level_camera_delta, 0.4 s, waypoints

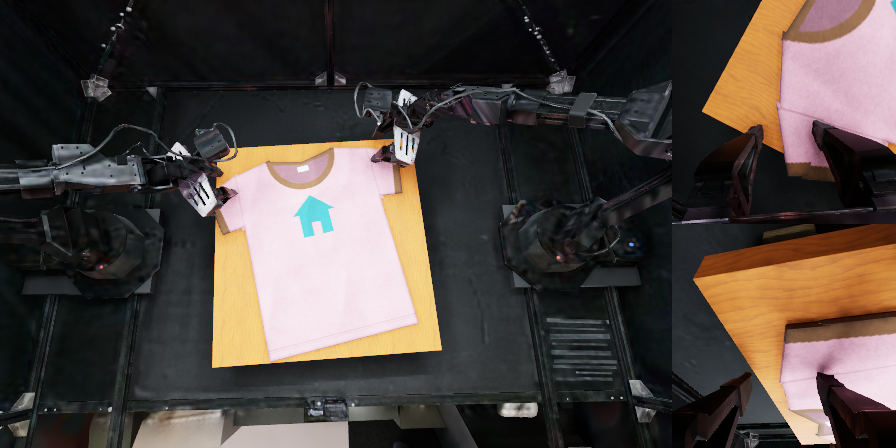R 92 736 404, -54 84 7, -11 0 -99, 46. L -223 735 317, 45 84 30, 57 -1 -82, 47. Camera 840, 1 95 30, 100 -1 0

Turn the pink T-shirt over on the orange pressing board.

R503510495499498498455 L498509500499500502455
